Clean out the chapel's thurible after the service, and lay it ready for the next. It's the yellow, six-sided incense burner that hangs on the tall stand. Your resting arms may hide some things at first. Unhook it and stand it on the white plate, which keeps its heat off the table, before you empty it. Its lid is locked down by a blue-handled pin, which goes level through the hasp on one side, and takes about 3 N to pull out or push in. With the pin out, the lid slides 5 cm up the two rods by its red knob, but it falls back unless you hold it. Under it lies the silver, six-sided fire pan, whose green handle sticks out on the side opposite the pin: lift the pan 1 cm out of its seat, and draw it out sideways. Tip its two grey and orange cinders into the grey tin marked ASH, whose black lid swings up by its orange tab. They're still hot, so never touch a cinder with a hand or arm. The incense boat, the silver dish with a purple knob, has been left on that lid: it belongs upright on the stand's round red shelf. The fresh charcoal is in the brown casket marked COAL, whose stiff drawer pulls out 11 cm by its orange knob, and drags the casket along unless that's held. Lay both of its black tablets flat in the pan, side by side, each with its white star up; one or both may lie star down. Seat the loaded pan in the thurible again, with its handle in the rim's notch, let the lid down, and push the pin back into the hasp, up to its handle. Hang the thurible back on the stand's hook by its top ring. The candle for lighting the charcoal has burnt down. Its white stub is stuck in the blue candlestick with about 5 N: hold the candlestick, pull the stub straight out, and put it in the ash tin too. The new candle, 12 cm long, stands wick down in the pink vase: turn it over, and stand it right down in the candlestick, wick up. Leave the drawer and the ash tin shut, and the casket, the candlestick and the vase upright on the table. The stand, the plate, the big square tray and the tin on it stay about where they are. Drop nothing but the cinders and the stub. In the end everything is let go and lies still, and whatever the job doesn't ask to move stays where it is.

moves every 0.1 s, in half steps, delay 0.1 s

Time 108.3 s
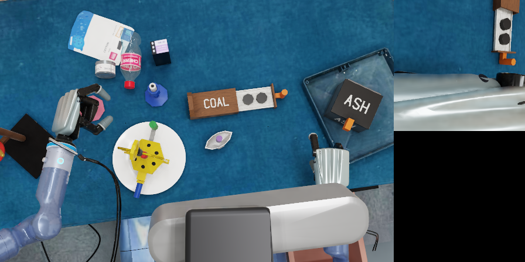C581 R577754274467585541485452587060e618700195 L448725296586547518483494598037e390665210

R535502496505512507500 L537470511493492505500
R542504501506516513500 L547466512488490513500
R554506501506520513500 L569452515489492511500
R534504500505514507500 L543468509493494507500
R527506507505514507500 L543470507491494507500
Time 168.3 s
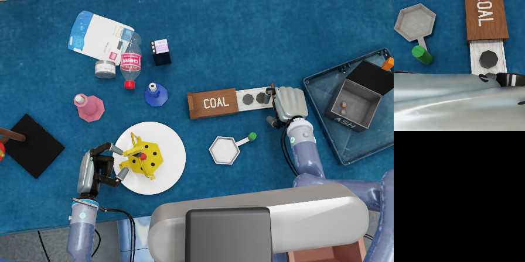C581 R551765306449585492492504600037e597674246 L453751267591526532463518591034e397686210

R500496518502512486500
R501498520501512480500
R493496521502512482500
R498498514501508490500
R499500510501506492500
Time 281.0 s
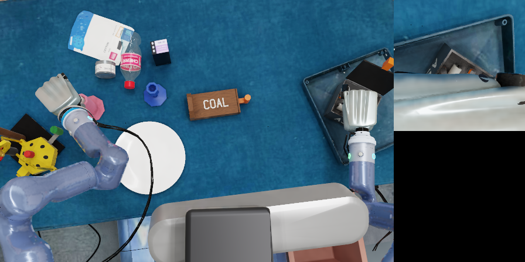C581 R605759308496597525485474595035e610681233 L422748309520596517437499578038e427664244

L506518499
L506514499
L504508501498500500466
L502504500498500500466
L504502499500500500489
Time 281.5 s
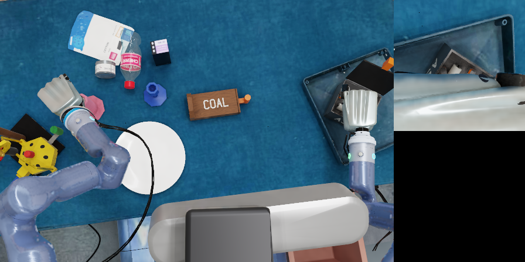C581 R605759308496597525485474595035e610681233 L423750310520597517437499578016e428666244

L504502499500502500489
L504502499498502500489
L504504499
L502502498
L504502501
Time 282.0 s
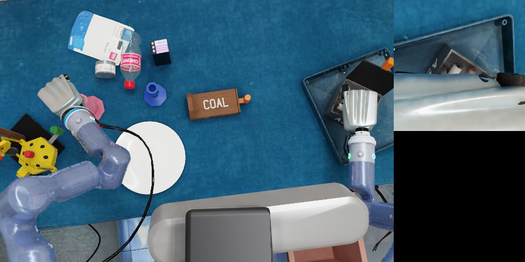C581 R605759308496597525485474595035e610680233 L423750310520597516437499578016e428665244

L504502501
L504502499
L504502499
L504502499
L504504499
L504504499
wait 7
R500476500 L500474500
R502450500 L500446500
R510426501500502502511 L496420503
R514418500497506506511 L493410507
R524410501495510507516 L493410507
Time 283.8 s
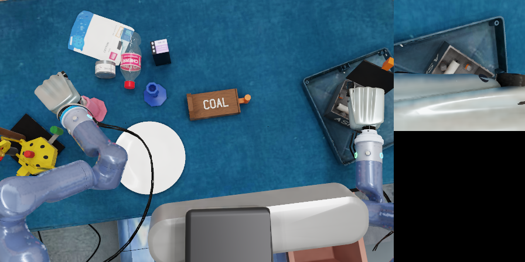C581 R605749307495597524486476596041e612669233 L424741309521597514438502578016e426658244

R528404502493512509513 L493410507
R534402514490514513508 L493422505
R535404525488516515500 L496432503
R532420530488518513500 L496460503
R526436534488516515500 L496482503
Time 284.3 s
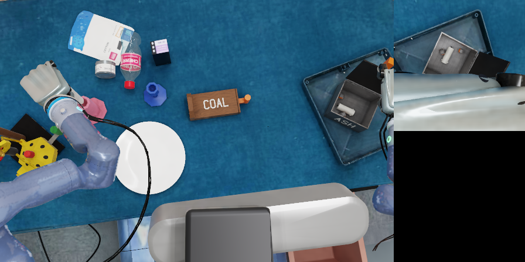C581 R614726310488598516500484599052e612642228 L424724309521597515438501578016e424645242

R522450533488514515500 L496494501
R524472537491514511500 L496494501
R518500535491512511500 L496494501
R513510528491510511500 L496494501
R511510524491508507500 L496494501
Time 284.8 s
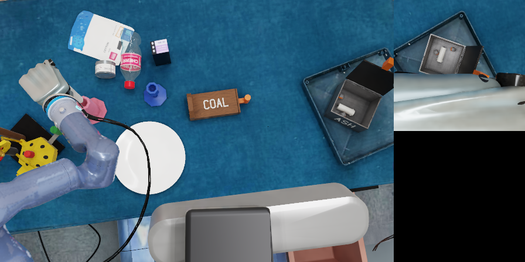C581 R620718318479597509514494599053e607632227 L424723309521597515438501578016e423644241

R506506517495504505500 L496494501
R503508510 L496494501
R505510509498504504500 L498496502
R505512509
R503510510
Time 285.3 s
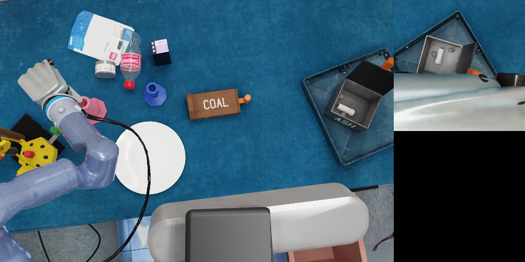C581 R621720322476597506518498598053e605634230 L423722309520597516437500578016e423644241

R505510511498502502500
R505510509498504504500
R503506506
R502504502
hold
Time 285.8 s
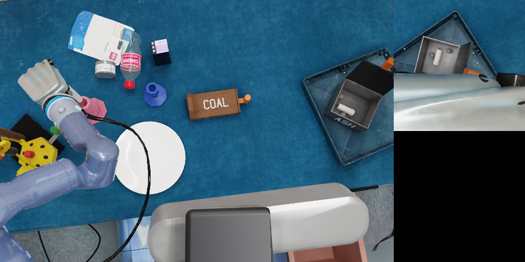C581 R622722324474596505520500598053e605635232 L424722309520597516437500578016e423644241

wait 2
R502522502
R502542502
R492544485
R485528472
R477508455
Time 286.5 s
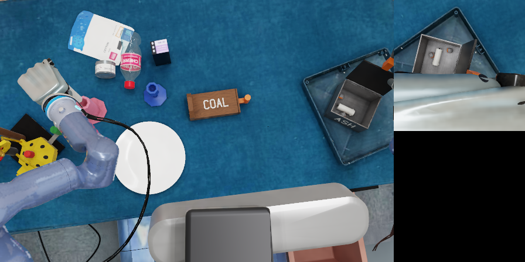C581 R621729322474596505520500598053e606639234 L423722309520597516437500578016e423644241

R471494442
R483488462
R485494462
R476502447
R483504460
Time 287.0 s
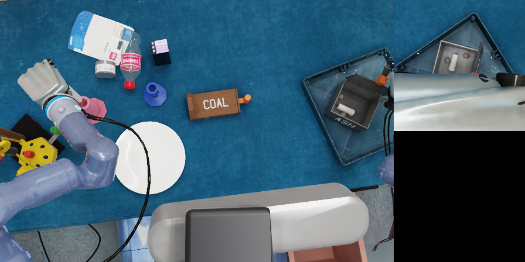C581 R615729310474596505520500598053e607636230 L423722309520597516437500578016e423644241

R485508462
R478516449
R483518458
R486522464
R479530455
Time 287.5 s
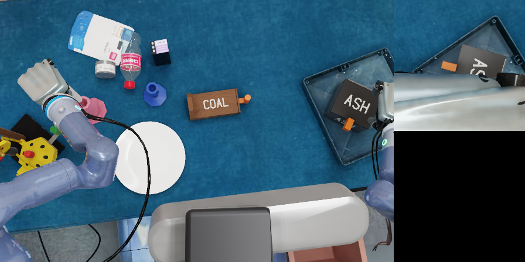C581 R610733300474596505519500598053e608636229 L423722309520597516437500578016e423644241

R481530461
R488530470
R486540468
R486538470
R492532481
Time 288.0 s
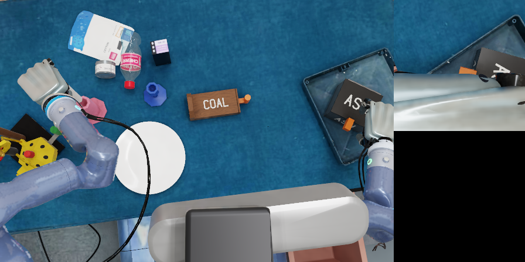C581 R605742290474596505520500598053e610647233 L423722309520597516437500578016e423644241

R492534485
R492538481
R496528487
R499516492
R499512496
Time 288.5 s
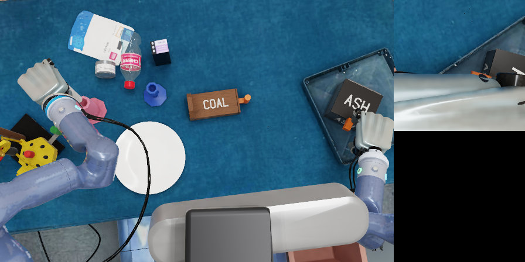C581 R603750286474596505520500598053e611656235 L423722309520597516437500578016e423644241

R501514496
R499516494
R501514494
R498514498
R501514496
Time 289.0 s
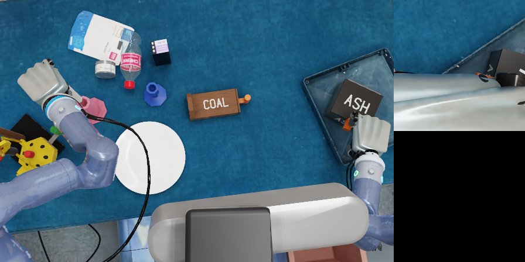C581 R603753285474596505520500598053e611660235 L423722309520597516437500578016e423644241

R501510496
R502504498
hold
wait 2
L518494498498500484490
L536490499496500467490
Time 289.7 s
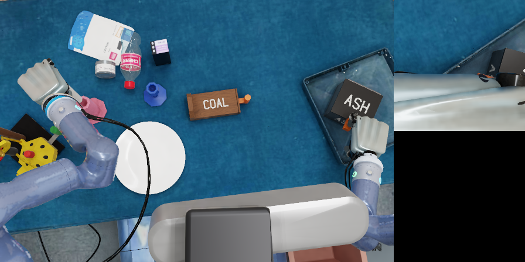C581 R602755285474596505520500598053e611661235 L424722309522596516437502578016e423643241

R496470499 L545488498497500461490
R494440501499500504500 L545488496495500463490
R495448507 L531492498495500475490
R472464511504496515500 L530492500497498475490
R446466509504494529500 L537492497496498467490
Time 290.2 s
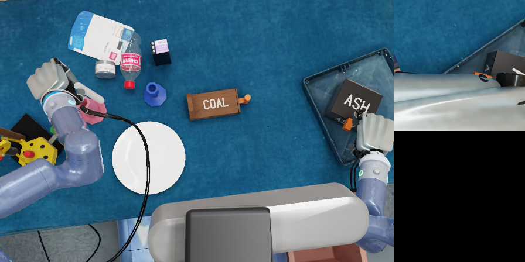C581 R601746285471595506520500598053e612653233 L433719309547588512440521577016e417638236

R456470511505494523500 L531492498497500473490
R457474509503496523496 L530490500497500473490
R444472511504494531500 L540488499496500467490
R458478511505494523500 L530490500497500475490
R459480507503494523500 L531490498497498473490
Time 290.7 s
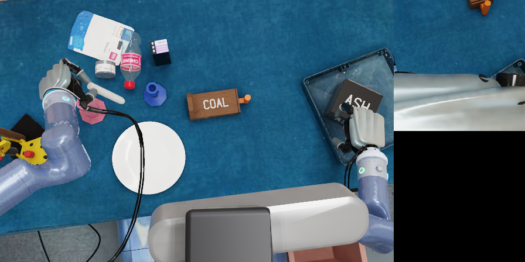C581 R590739288450586508516500599053e613646229 L440717308565575510447537576016e412637233

R446472511504494531500 L541488497496498465490
R458478511505494521500 L530492500497500475490
R459480509503496521500 L530490500497500475490
R446472511504496531500 L540488499496500465490
R458476511505494521500 L530490500497498473490
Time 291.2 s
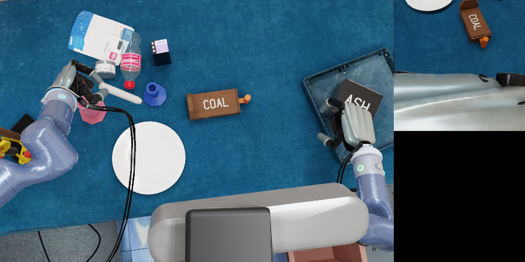C581 R577733290429570509512499599053e615645226 L449715308582557508457551574016e408638230

R461480509505494521500 L528490500497498473490
R446472511506494531500 L541488497496500467490
R457480509503494521500 L532492500497500473490
R459480509503494521493 L534492498497500473490
R446472513506494531493 L540488499496498467490
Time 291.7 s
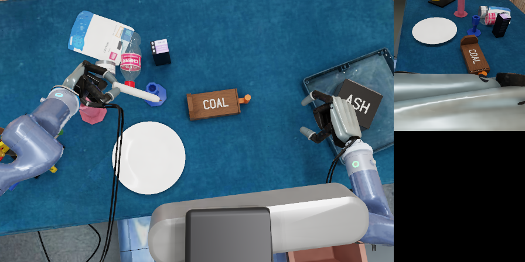C581 R567728293417555508508497600053e616646225 L456713307592539507469561573016e404641228

R457480509505494523500 L532490498497498473490
R459480509505496523500 L532490498497500473490
R446472513506496531500 L541488497496500467490
R457478509505494521500 L532490500495498473490
R459480509503494521500 L532490500495498473490e490540497
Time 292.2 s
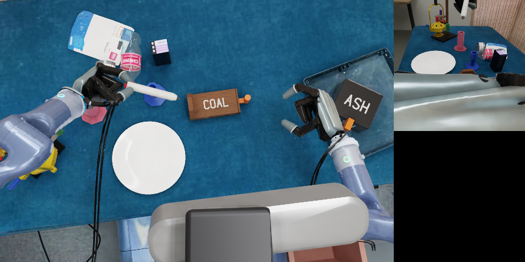C581 R554721296405530507505494600048e618653226 L465710307599513506486570570016e401647226

R448472512504494531500 L540486499496498465490
R455478506505494523500 L531492496497500473490
R457480509505496521500 L530490500497500473490
R446472513506496531500 L540486501496498465490
R457476509505494523500 L532490500495498473490
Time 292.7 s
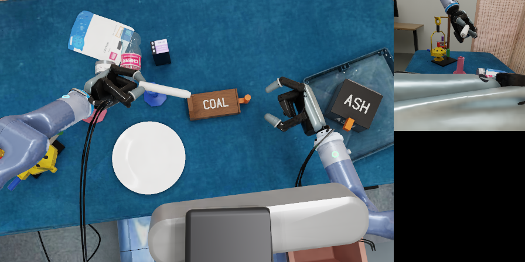C581 R542715298400507504503491600048e617661228 L472708306599490506503573568016e399657225

R459478509505494521500 L530490500495500473490
R448472514506496531500 L538484501496498465490
R457478507505496523500 L531490498495498473490
R457476509505496523500 L530490500497498473490
R446468515506494529500 L536486501496498467490
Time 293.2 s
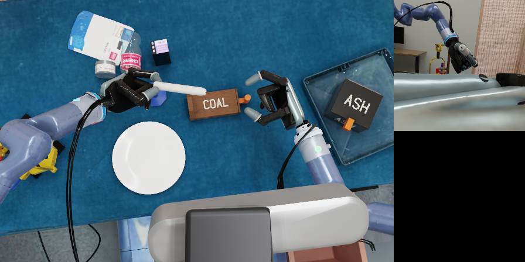C581 R532710301401485500502488599048e614672231 L480706306594468507520573566016e400667225

R453476506505494521500 L531490498495500475490
R461480505506496519500 L524488501497498477490
R463480509505496523500 L524488501497498475490
R461478507506494519500 L526490499497498477490
R469482506504496515500 L520490501496498481490
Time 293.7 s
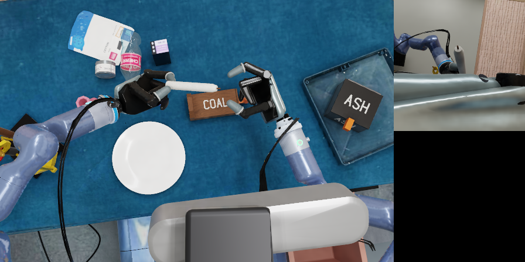C581 R522705303406466496502485599048e609682234 L487704305586450509533569564016e403677224

R473484505502498512500 L516492500498500484490
R477488503503498510500 L514492502498500484490
R483488504503498508500 L514494500498498486490
R486490502501498506500 L512494500498498488490
R486490502501498506500 L510494501499500490490
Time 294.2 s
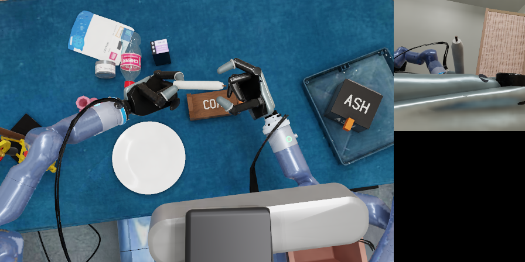C581 R516702304411456493501483598048e604687236 L492703305579439510542565563016e406684224

R486490502503498506500 L510492501499500490490
R486490502503498506500 L510494499497498490490
R488492502 L508494499499498492490
R494494501 L504494502
R498496500 L502494502
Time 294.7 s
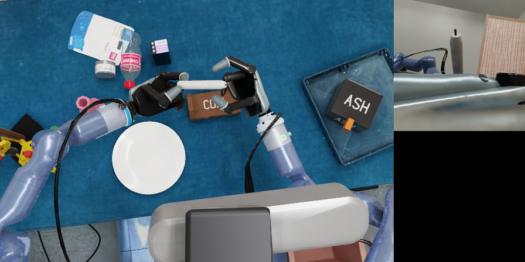C581 R513701305413452492501481598048e602689237 L494702305575435511546563562016e407687223

L500496502
L500496502
L500496502
L500496502
L500496502
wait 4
R484488496502504498500
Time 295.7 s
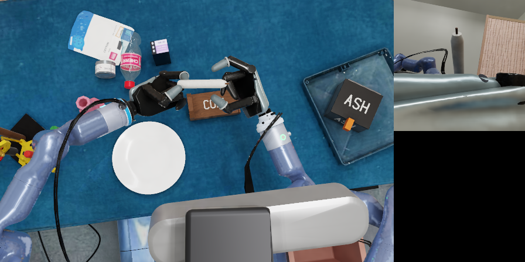C581 R513700305413452492501481598048e602689237 L494702305574434511546563563016e407687223

R471480492502506496500
R469478492
R480486497500502500500
R484492498
R488494498
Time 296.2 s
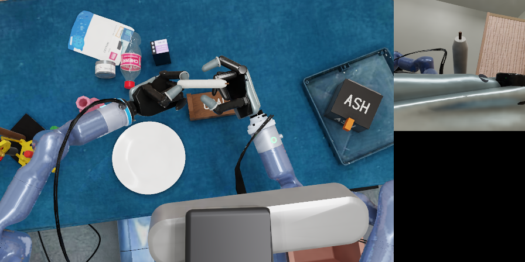C581 R507696304411454493503479598048e599690239 L494702305574434511547562563016e407687223

R488496498
R488496500
R486494498
R486494498
R492498499
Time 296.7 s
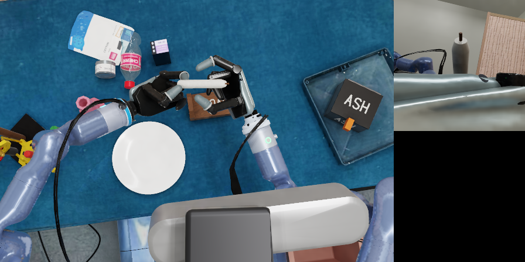C581 R505695303411454493503479598048e597690240 L494702305574434511547562563016e407687223

R496500499498502500460
R500502502500502500460
R500500500500500500486
R500500500500500500488
R500502500500500500488
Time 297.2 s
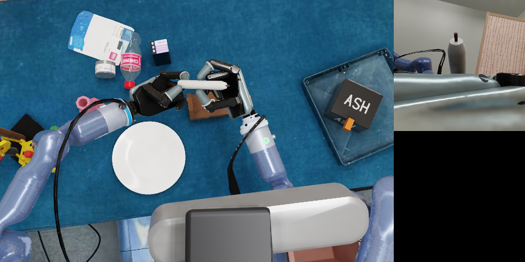C581 R504694303411454494504479598016e596690240 L494702305574434511547562563016e407687223

R500502500500500500488
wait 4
L500500500500500500528
L500500500500500500528
L500500500500500500518
L500500500500502500506
hold
hold
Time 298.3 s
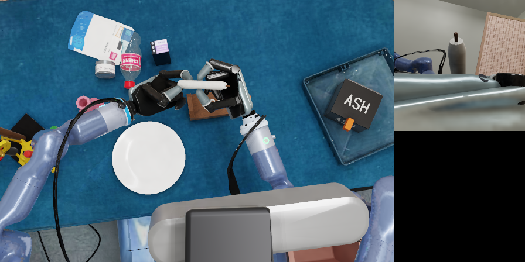C581 R504694303411454494504479598016e596690240 L493702305574434511547562563033e408687223

L504500497
L502500498
hold
hold
hold
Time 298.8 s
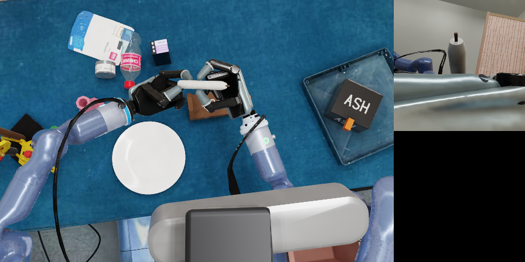C581 R504694303411454494504479598016e596690240 L493702305574434511547562562033e408688223

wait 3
L482516496
L465532494
R512518503499498496490 L455548486
R525534507499496492490 L461550475
R506542513500494482490 L485544458
R478540513501492474490 L507538446
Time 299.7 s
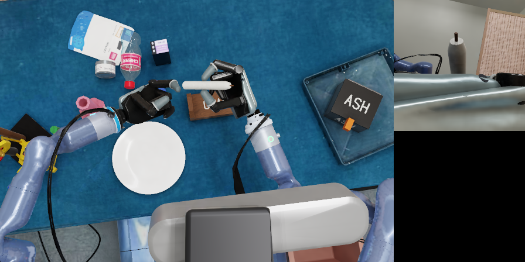C581 R506698304410456493502480598016e598690240 L486710302575434509547562563033e407692218

R464534512499490476490 L520534440
R466534514499492476490 L517534442
R464536516499492474490 L516534439
R464534514499490476490 L516534439e501530444
R466534514499490476490 L506548456e516536452
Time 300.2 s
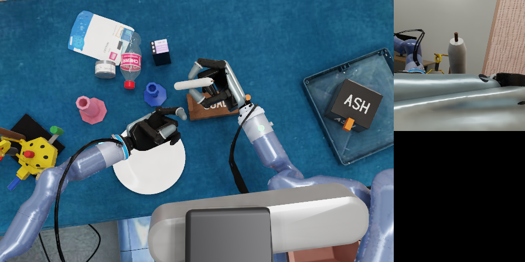C581 R499708308403477487491481598016e594684244 L490718287574433510548562562033e405699206

R464538516499490474490 L493562473
R466534514499492476490 L488562480
R462538513499490474490 L490548487
R455544519500488470490 L491542493
R466530512499492480490 L494526497
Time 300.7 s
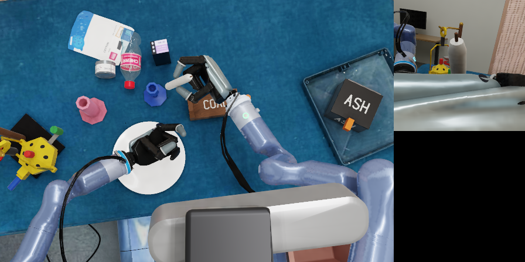C581 R490720313402503478478486597016e586678250 L489733279575434509547562563033e410707197

R465530508499492480490 L498508500
R460546515500490470490 Le488490502
R466530510499492478490 Le485488504
R465532508499490478490 L498504500
R460542515500490472490
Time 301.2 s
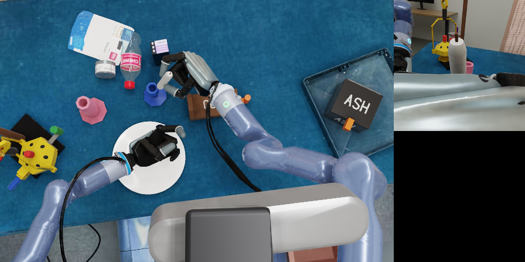C581 R481729316407523471469493595016e574673254 L489734279574433510548562562033e410707198

R465530510499492480490
R467526504496492483490
R473530509498492482490
R471526506500492484490 Le487490504
R477522503500494486490 Le487488504
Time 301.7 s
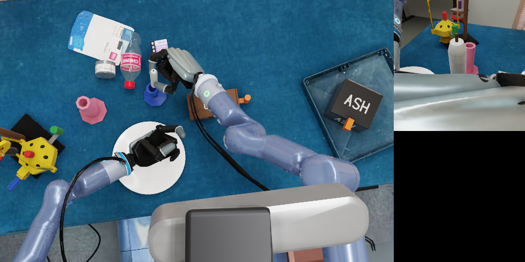C581 R474737320415540465462500592016e561671255 L489735279574433510547562562033e410707198

R484512502499496490490
R490512501
R494514499
R496514498
R496512499500500498490
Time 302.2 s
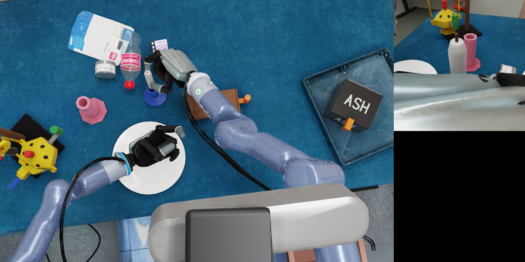C581 R471742320419545463460503591016e555672254 L488735279574433510547562562033e409705198

R498512502
R496512499
R496508499 Le492492503
R498504500 Le492492503
hold
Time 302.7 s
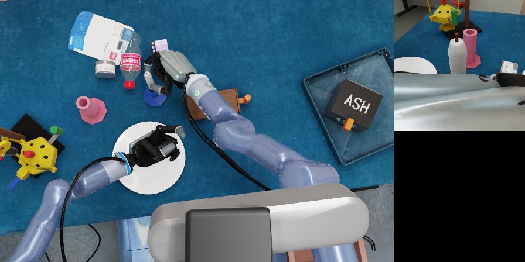C581 R471745320419546463460503592016e554675253 L488735279574434510547562562033e408705199

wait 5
R498500500
R498502500
R498508498
R498514498
R500512500
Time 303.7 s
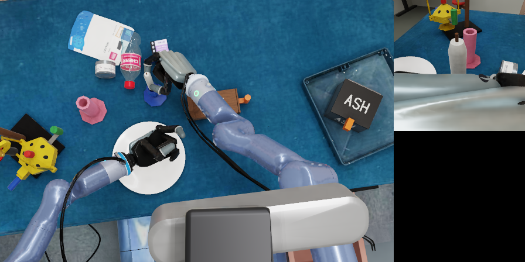C581 R471745320419545463460503592016e554676253 L488735279574433510547562562033e408705199

R500512500
R500512500
R500512498
R500512498
R500514500
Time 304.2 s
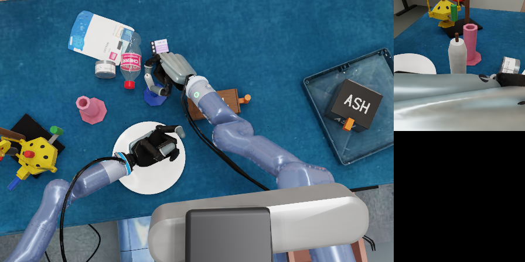C581 R471749320419545463460503592016e554679252 L488735279574433510547562562033e408705199

R500514498
R500512498
R500512500
R498512500
R498514498
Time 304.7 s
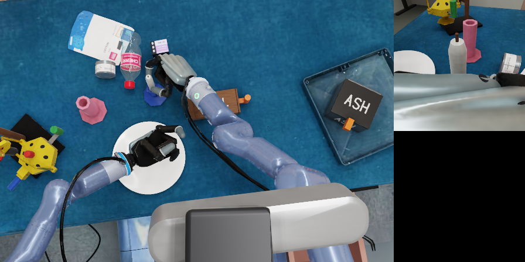C581 R471752321419545463460503592016e553683251 L488735279574433510547562562033e408705199

R500514498
R500512498
R500500500500500500490
R500500500
hold
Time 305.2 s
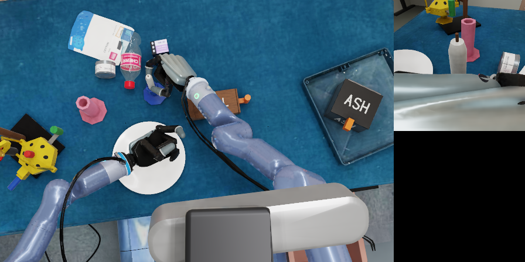C581 R471753321418545464461502592016e553685250 L488735279574433510547562562033e408705199

hold
R498502498500500500532
R498502498500500500532
R500502498500500500519
R500500500500500500505
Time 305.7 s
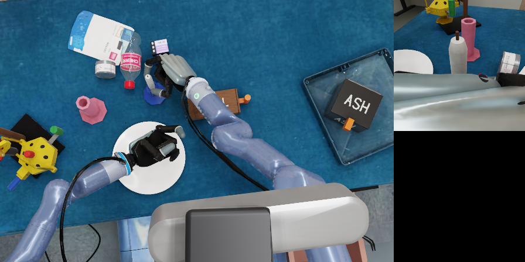C581 R471753321418545464461502592035e553685250 L488735279574433510547562562033e408705199

hold
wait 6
R521490509
R542480519
R560472524502502500505
R562472516502500500505
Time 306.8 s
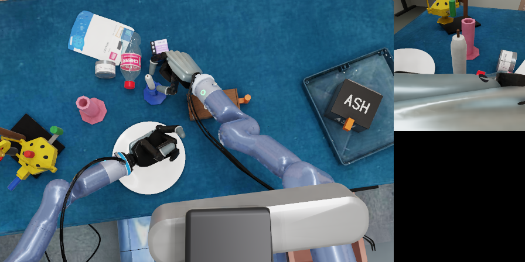C581 R476750323418544464461502592037e558683251 L488735279574434510547562562033e408705199

R557486483500500500524
R550494456500500500524
R541500449498502500512
R538498458500502500514
R533498464502502500513
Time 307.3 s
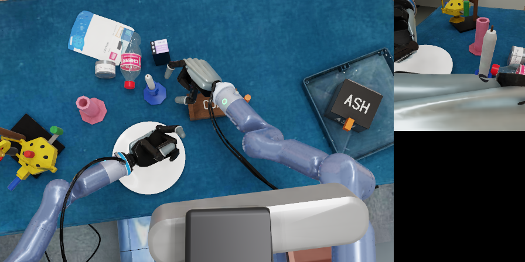C581 R487747315418544463460502592060e572675254 L488735279574434510547562562033e408705199

R529502465500502498508
R524500473
R519498480
R513500490
R511500489
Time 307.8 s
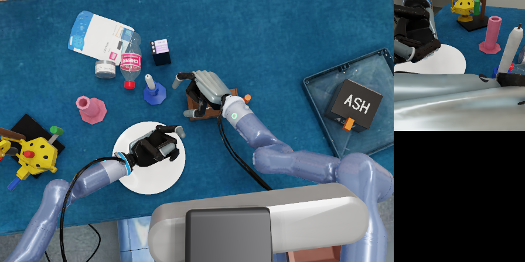C581 R493747308418545464460502592067e578672253 L488735279574434510547562562033e408705199

R512502487
R512502487
R511502489
R509500489
R510502487
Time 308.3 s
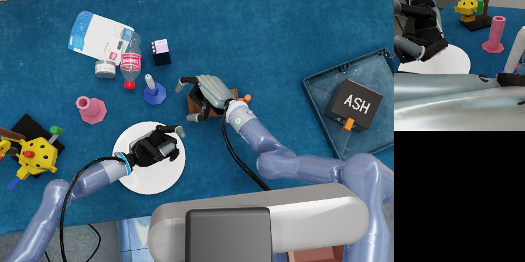C581 R495747305418545464461502592067e580672253 L488735279574434510547562562033e408705199

R507500493
R506502497
hold
hold
hold
